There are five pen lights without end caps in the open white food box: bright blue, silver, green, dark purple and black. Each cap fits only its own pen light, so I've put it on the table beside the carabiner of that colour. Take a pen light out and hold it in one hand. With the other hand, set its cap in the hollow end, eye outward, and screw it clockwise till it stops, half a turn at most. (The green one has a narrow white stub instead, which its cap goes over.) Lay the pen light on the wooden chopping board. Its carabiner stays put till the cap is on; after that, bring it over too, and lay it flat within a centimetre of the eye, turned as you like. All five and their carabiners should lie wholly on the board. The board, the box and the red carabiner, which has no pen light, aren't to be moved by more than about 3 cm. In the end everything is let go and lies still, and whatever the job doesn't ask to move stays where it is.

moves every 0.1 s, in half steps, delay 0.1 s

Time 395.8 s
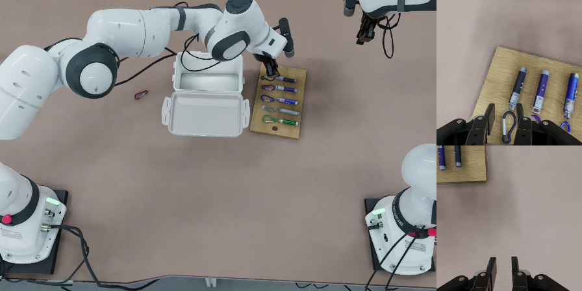C566 R612743452500600500520500598023e635619350 L549764439540591506508503400032e420675379

L416376411496524525500
L405388405497526527500
L412412415497528527500
L419430427496528525500
L430446436496530525500
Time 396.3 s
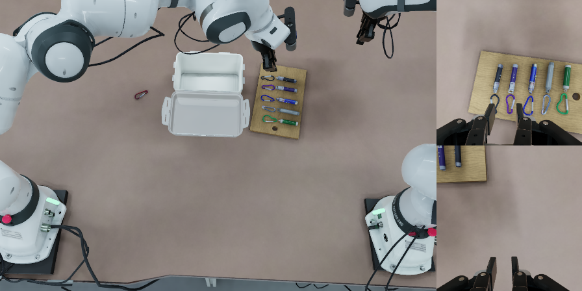C566 R612743452500600500520500598023e635619350 L541743426529596502493504400032e415657377

L440454444493530522500
L454470458493520517500
L465480470494512511500
L473488479493506507500
L476492482494504505500
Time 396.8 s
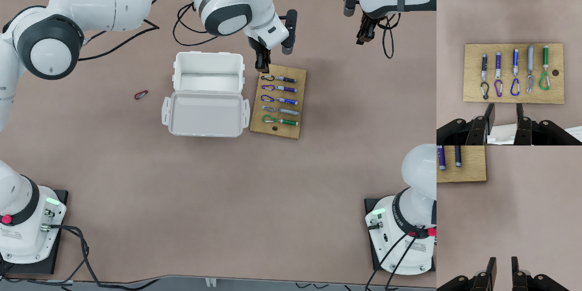C566 R612743452500600500520500598023e635619350 L536739422521598499481503402032e413652375

L478492482493502504500
L480492483493502504500
L481492485494502502500
L484492488
L489494491
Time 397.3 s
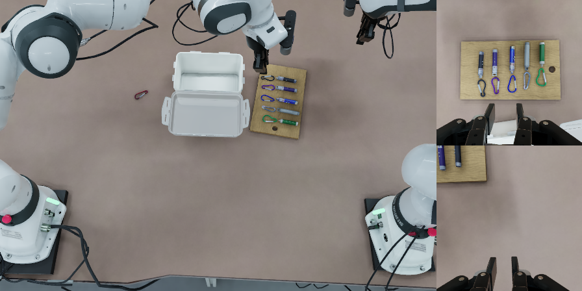C566 R612743452500600500520500598023e635619350 L534738420520598497480501402032e412651375

L495496491
L498498494
hold
hold
L503502503
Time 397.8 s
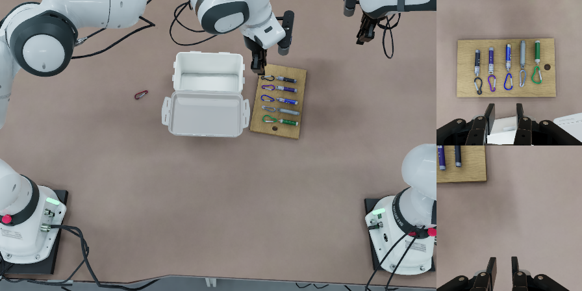C566 R612743452500600500520500598023e635619350 L533738419519598496480500402032e411650375

L504502504
L504502504
L504502504
L504502504
L504502504
L505502503
L505502503
L505500503
L505500503
L505500503
L507500502
L506500500
L506500500
L506500500
L506500500
L506500500
L504502499
L503502500
L503504500
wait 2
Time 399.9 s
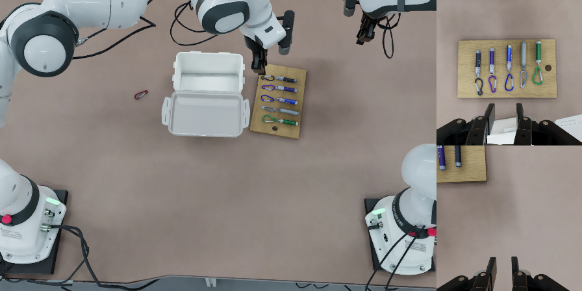C566 R612743452500600500520500598023e635619350 L533738419519598496480500402032e411650375

done
